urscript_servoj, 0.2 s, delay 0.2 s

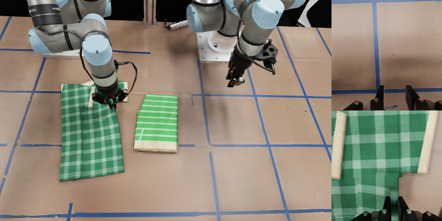R joints 104 -80 127 -138 -90 184, 400 -140 46, 0 1 -100, -17 99 1, 11. L joints -78 -73 -133 -65 90 -76, 349 312 151, 0 0 -100, 100 -3 0, 32. Camera 860 6 810, -50 7 -86, 3 100 7
servoj([1.8077, -1.3964, 2.2136, -2.4026, -1.5747, 3.2075]) # right
rq_move(222) # right
servoj([-1.3632, -1.2678, -2.3138, -1.1262, 1.5701, -1.3310]) # left
rq_move(163) # left

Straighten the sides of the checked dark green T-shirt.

servoj([1.8007, -1.4088, 2.2114, -2.3879, -1.5751, 3.2006]) # right
rq_move(255) # right
